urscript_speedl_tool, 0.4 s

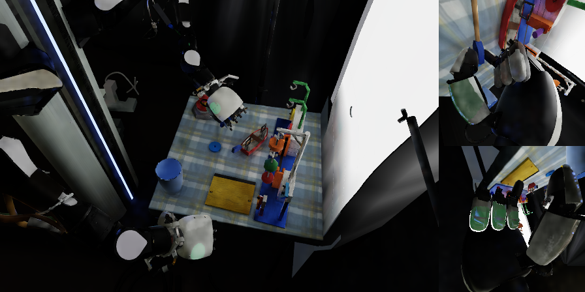R -94 704 300, -16 45 88, -93 -36 1, 48, tips 49 114 70, 59 47 83, 27 85 -4, 45 78 -12, 57 81 -32. L 19 755 675, -20 96 -17, 71 2 -71, 9, tips 38 -91 70, 39 -60 75, 18 -76 6, 34 -76 -8, 48 -75 -21. Camera 815, 0 79 61, 100 0 0

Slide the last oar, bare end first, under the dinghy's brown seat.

speedl(in_tool([0.000, 0.000, 0.000, 0.00, 0.00, 0.00]), a=5) # right
rq_move(114) # right
set_thumb([0.000, 0.000, 0.000]) # right
set_index([0.000, 0.000, 0.000]) # right
set_middle([0.000, 0.000, 0.000]) # right
set_ring([0.000, 0.000, 0.000]) # right
set_little([0.000, 0.000, 0.000]) # right
speedl(in_tool([-0.070, 0.091, -0.026, 0.06, -0.10, 0.00]), a=5) # left
rq_move(255) # left
set_thumb([0.000, 0.000, 0.000]) # left
set_index([0.000, 0.000, 0.000]) # left
set_middle([0.000, 0.000, 0.000]) # left
set_ring([0.000, 0.000, 0.000]) # left
set_little([0.000, 0.000, 0.000]) # left
